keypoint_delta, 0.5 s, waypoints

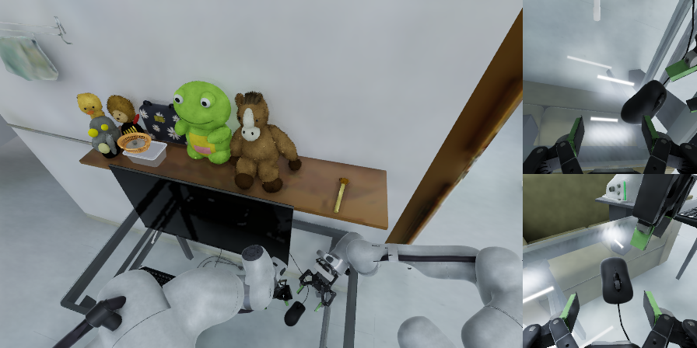R 140 1106 369, -68 35 -64, -69 0 73, 87. L 21 1078 355, 21 97 -12, 98 -21 6, 78. Camera 1141, -2 71 70, 100 3 0

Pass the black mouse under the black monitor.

R481518493505497496497498501 L481489490516489517523501487
